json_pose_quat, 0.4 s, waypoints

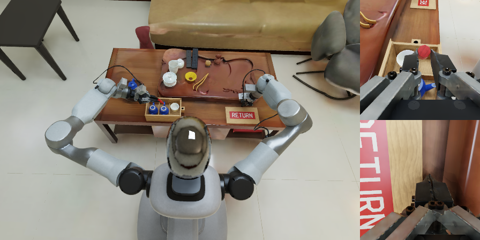R 585 -381 9, 11 17 -98, 99 0 11, 0. L 493 171 184, 8 -88 -48, -100 -9 0, 14. Camera -157 22 1176, 47 1 -88, 4 -100 1
{"right": {"position": [0.585, -0.381, 0.009], "rotation": [0.020, -0.698, -0.709, -0.098], "gripper": 0.000}, "left": {"position": [0.493, 0.171, 0.184], "rotation": [0.346, 0.634, -0.579, 0.377], "gripper": 0.014}}

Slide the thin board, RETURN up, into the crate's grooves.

{"right": {"position": [0.547, -0.380, 0.008], "rotation": [0.022, -0.699, -0.708, -0.097]}, "left": {"rotation": [0.345, 0.634, -0.580, 0.378], "gripper": 0.008}}
